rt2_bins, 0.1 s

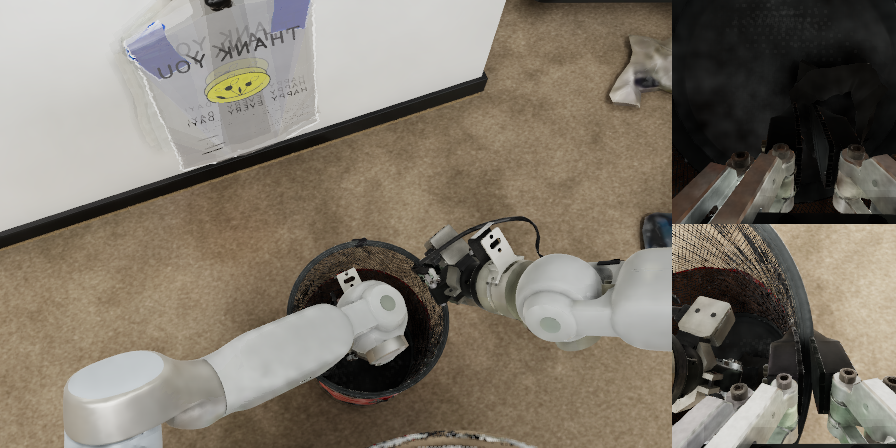R 384 -205 242, 50 29 -81, 38 -92 -10, 7. L 329 -112 41, 5 -3 -100, 12 -99 4, 12. Camera 105 15 1215, 37 -12 -92, -30 -95 0

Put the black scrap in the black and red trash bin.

0 128 128 128 128 128 128 254 128 128 126 128 128 128 255
